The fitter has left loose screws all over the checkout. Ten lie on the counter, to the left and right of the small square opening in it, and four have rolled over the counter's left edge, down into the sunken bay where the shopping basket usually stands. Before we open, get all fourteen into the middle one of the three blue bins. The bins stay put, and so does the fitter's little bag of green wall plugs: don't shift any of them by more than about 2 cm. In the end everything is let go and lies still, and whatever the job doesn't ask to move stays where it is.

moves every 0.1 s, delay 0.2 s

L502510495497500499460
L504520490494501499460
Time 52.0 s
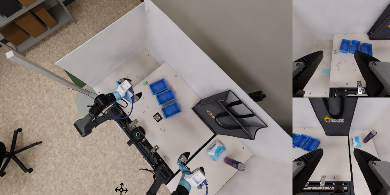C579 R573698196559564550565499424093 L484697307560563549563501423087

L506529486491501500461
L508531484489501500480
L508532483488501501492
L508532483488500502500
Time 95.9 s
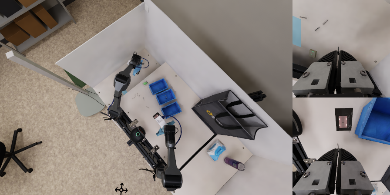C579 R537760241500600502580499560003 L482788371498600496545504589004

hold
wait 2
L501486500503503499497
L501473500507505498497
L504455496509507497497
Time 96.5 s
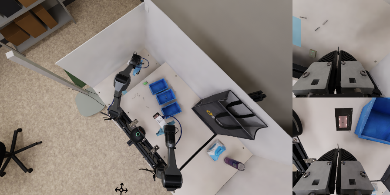C579 R537760241500600502580499560003 L482786372499600498545502589004

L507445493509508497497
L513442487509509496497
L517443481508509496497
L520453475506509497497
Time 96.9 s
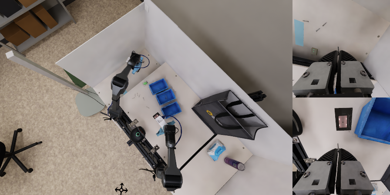C579 R537760241500600502580499559003 L485766371504599511551488585004

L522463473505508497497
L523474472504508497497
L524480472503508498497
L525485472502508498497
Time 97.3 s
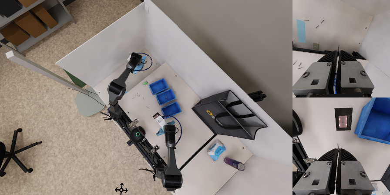C579 R537760241500600502580499559003 L493751363510598518559480578004

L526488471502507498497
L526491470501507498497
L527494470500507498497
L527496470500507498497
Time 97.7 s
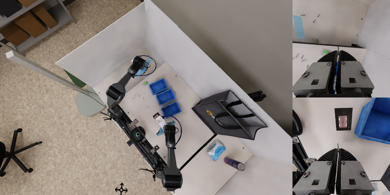C579 R537760241500600502580499559003 L502745354514597520565475572004

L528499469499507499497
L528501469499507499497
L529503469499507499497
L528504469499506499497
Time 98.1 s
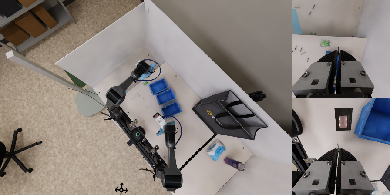C579 R537760241500600502580499559003 L512743344518596519571474566004

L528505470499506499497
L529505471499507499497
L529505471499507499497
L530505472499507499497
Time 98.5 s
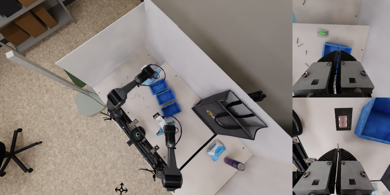C579 R537760241500600502580499559003 L521742334520596517575474560004

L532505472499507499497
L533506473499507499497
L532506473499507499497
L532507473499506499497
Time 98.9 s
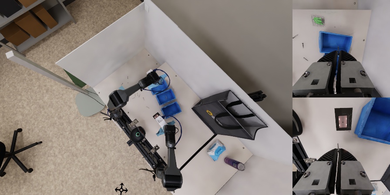C579 R537760241500600502580499559003 L530742325523596515579473554004

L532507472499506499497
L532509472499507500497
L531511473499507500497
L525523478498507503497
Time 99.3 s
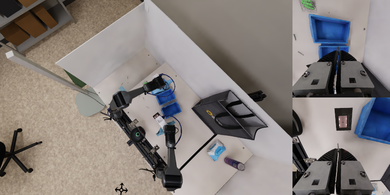C579 R537760241500600502580499559003 L541743314526596512584471547004

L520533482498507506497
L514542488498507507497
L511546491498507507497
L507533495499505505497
